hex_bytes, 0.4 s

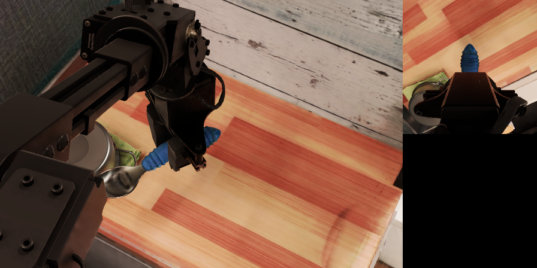R -25 516 331, 0 100 0, 50 0 -86, 22. Camera 603, 0 83 55, 100 0 0

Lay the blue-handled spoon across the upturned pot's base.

6575F3819802802825FFF
